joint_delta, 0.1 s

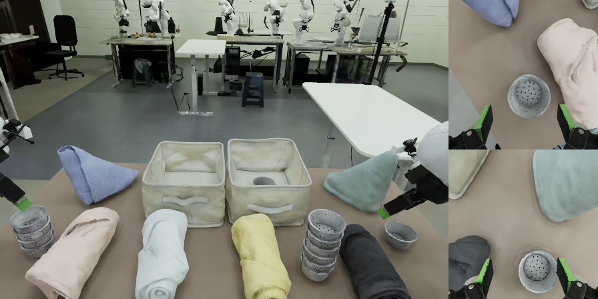R joints 9 -25 -18 -160 23 157 -55, 452 -437 100, 43 24 -87, 49 -87 0, 87. L joints -8 -44 21 -161 3 133 38, 378 450 156, 30 -17 -94, -51 -86 0, 87. Camera -103 -22 562, 88 2 -48, 3 -100 2

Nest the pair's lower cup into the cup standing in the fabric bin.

R510507475495512511469500
